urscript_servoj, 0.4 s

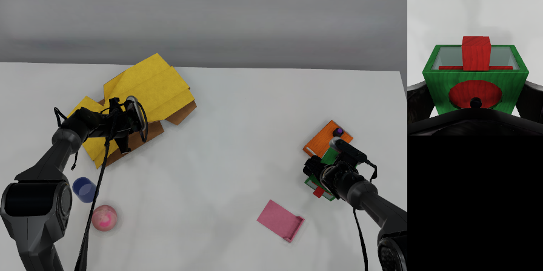R joints 6 108 -51 -35 27 77, 358 -292 97, 32 -20 -92, 59 81 3, 83. L joints 1 125 -82 -41 35 113, 489 231 117, 42 -39 -82, 91 25 34, 3. Camera 37 43 1065, 41 0 -91, 2 -100 1
servoj([0.0995, 1.8911, -0.8831, -0.6121, 0.4652, 1.3433]) # right
rq_move(41) # right
servoj([0.0156, 2.1761, -1.4362, -0.7197, 0.6115, 1.9635]) # left
rq_move(248) # left

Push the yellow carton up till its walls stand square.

servoj([0.0435, 1.9898, -0.8256, -0.8241, 0.4413, 1.7222]) # right
rq_move(146) # right
rq_move(255) # left
